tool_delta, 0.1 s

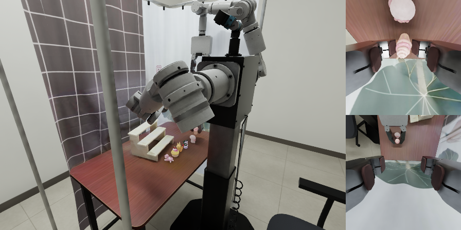R 208 160 1343, -2 100 -3, -80 0 60, 101. L 188 579 1222, 30 85 43, -81 -1 59, 43. Camera 651, 0 34 94, 100 0 0

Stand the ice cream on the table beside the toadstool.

R500500500500500500500 L504499507500500500499
